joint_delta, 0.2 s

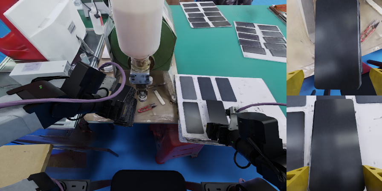R joints 15 41 21 -32 15 15, 219 -294 88, 65 -9 -76, -10 -99 3, 71. L joints -33 78 57 -40 -5 -12, 285 143 144, 46 -20 -87, -34 -94 4, 91. Camera 58 5 561, 54 2 -84, 2 -100 -1

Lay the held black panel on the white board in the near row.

R457497477532447441494 L503500477525509512499
